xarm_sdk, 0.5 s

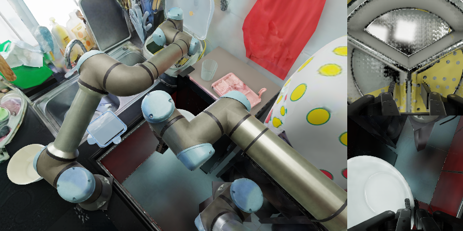R 161 -22 281, 11 -7 -99, -91 39 -13, 6. L 797 -21 59, 4 -3 -100, 57 82 -1, 43. Camera -107 -45 970, 48 2 -88, 6 -100 1
right.set_servo_cartesian([161.5, -22.1, 281.2, -172.5, -1.1, -113.1])
right.set_gripper_position(59)
left.set_servo_cartesian([797.2, -21.0, 58.5, -179.7, 2.7, 145.1])
left.set_gripper_position(419)

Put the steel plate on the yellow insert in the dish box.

right.set_servo_cartesian([161.5, -22.1, 281.3, -172.5, -1.0, -113.1])
right.set_gripper_position(0)
left.set_servo_cartesian([796.4, -21.2, 77.7, -179.6, 2.7, 145.1])
left.set_gripper_position(422)
